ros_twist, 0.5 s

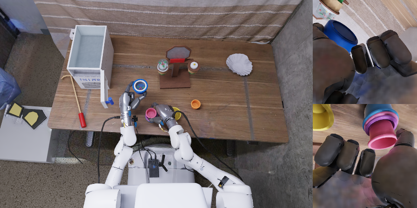R 447 68 86, 12 48 -87, -98 22 -1, 60, tips -56 -130 234, -57 -202 235, -22 -142 136, 2 -144 130, 17 -149 127. L 547 131 212, 68 -72 -16, 73 69 0, 64, tips -79 133 216, -81 211 217, -40 149 120, -16 154 117, 1 158 112. Camera 50 49 1221, 38 0 -93, 2 -100 1

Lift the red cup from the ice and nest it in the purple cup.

right_twist: {linear: {x: 0.001, y: 0.000, z: -0.025}, angular: {x: 0.00, y: 0.00, z: 0.00}}
right_gripper: {position: 0.042}
right_thumb: {thumb_x: 0.000, thumb_y: 0.000, thumb_z: 0.000}
right_index: {index_x: 0.000, index_y: 0.000, index_z: 0.000}
right_middle: {middle_x: 0.000, middle_y: 0.000, middle_z: 0.000}
right_ring: {ring_x: 0.000, ring_y: 0.000, ring_z: 0.000}
right_little: {little_x: 0.000, little_y: 0.000, little_z: 0.000}
left_twist: {linear: {x: 0.000, y: 0.000, z: 0.000}, angular: {x: 0.00, y: 0.00, z: 0.00}}
left_gripper: {position: 0.047}
left_thumb: {thumb_x: 0.000, thumb_y: 0.000, thumb_z: 0.000}
left_index: {index_x: 0.000, index_y: 0.000, index_z: 0.000}
left_middle: {middle_x: 0.000, middle_y: 0.000, middle_z: 0.000}
left_ring: {ring_x: 0.000, ring_y: 0.000, ring_z: 0.000}
left_little: {little_x: 0.000, little_y: 0.000, little_z: 0.000}
